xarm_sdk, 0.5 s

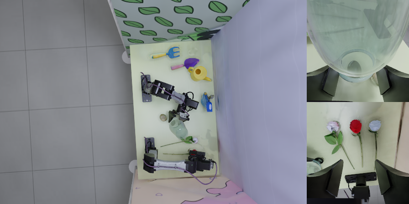R 275 -262 200, 33 -5 -94, -16 -99 0, 69. L 184 -28 74, -36 -92 -16, -92 31 25, 71. Camera -18 110 2007, 3 1 -100, 100 -6 3
right.set_servo_cartesian([274.7, -262.1, 200.3, -179.8, -19.7, -9.5])
right.set_gripper_position(676)
left.set_servo_cartesian([184.4, -27.6, 73.9, 123.1, -72.7, -53.2])
left.set_gripper_position(698)

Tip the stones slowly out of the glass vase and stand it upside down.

right.set_servo_cartesian([274.9, -262.1, 200.3, -179.8, -19.8, -9.5])
right.set_gripper_position(682)
left.set_servo_cartesian([219.0, 50.9, 80.2, 137.3, -86.9, -47.7])
left.set_gripper_position(295)
